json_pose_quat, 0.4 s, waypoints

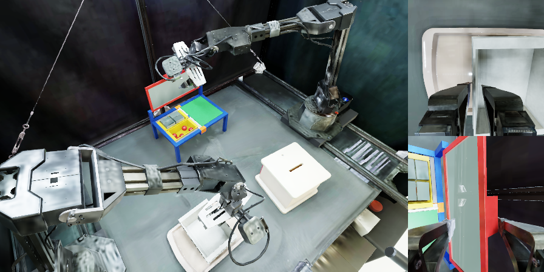R 350 -44 221, 58 30 -75, 79 3 62, 60. L -89 97 61, -1 9 -100, -3 100 9, 13. Camera -246 265 681, 53 -38 -76, -59 -81 0
{"right": {"position": [0.350, -0.044, 0.221], "rotation": [0.128, 0.614, 0.707, 0.326], "gripper": 0.060}, "left": {"position": [-0.089, 0.097, 0.061], "rotation": [0.005, 0.016, -0.999, -0.046], "gripper": 0.013}}

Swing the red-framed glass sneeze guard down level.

{"right": {"position": [0.285, -0.042, 0.206], "rotation": [0.181, 0.549, 0.705, 0.412], "gripper": 0.045}, "left": {"position": [-0.088, 0.096, 0.096], "gripper": 0.018}}
